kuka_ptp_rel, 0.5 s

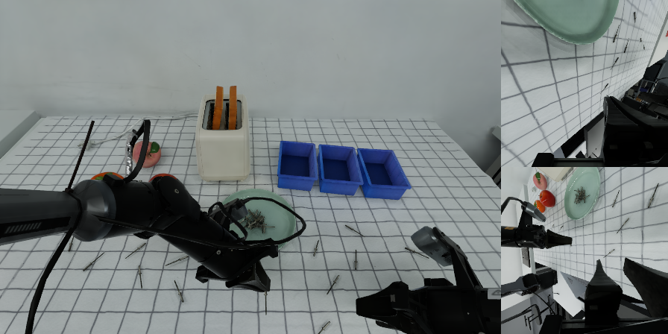R joints 12 52 -18 52 42 -14, 157 -147 116, 31 60 -74, -1 -77 -63, 39. L joints -33 97 -51 -56 44 10, 213 7 83, -10 -62 -77, -3 -78 63, 2. Camera 18 37 513, 74 -2 -67, -2 -100 2

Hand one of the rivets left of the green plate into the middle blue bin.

R: PTP_REL {A1 1.92, A2 12.78, A3 -4.90, A4 12.80, A5 4.60, A6 -5.33}
R: GRIP(38.3)
L: PTP_REL {A1 -0.76, A2 7.13, A3 -3.53, A4 -16.28, A5 5.25, A6 15.67}
L: GRIP(0.0)
